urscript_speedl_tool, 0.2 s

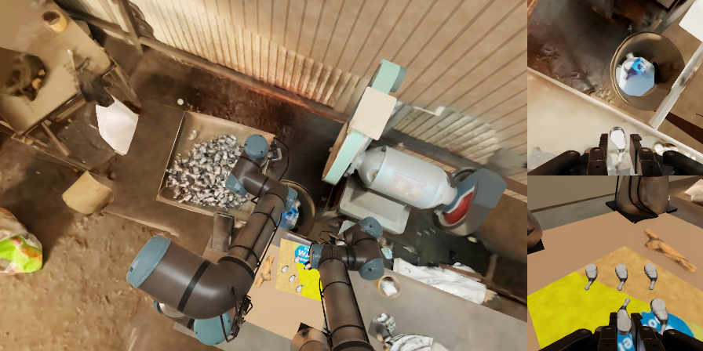R 187 1209 -95, -57 69 -44, -60 1 80, 18. L -16 1201 285, 0 100 0, 19 0 -98, 26. Camera 1234, 1 98 21, 100 -1 0

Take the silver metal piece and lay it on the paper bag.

speedl(in_tool([0.000, 0.000, 0.000, 0.00, 0.00, 0.00]), a=5) # right
rq_move(162) # right
speedl(in_tool([0.000, 0.001, 0.020, 0.00, 0.00, -0.05]), a=5) # left
rq_move(180) # left
